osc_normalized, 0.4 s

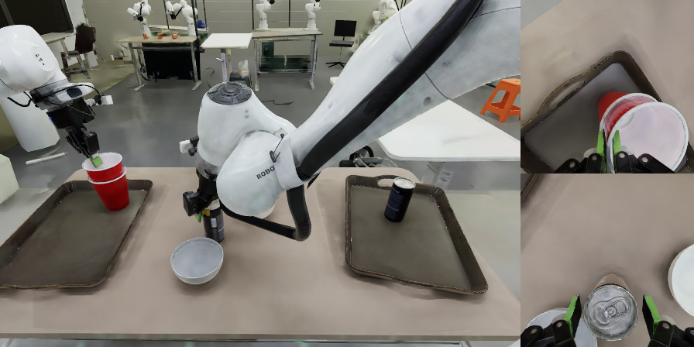R 430 61 93, 28 20 -94, 57 -82 0, 73. L 586 410 140, -6 -27 -96, -50 -82 27, 7. Camera -107 -62 551, 84 1 -54, 1 -100 0

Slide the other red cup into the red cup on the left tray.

[0.003, 0.002, -0.009, -0.004, 0.002, -0.001, 0.68, 0.001, 0.001, -0.025, -0.002, -0.008, 0.009, 0.26]
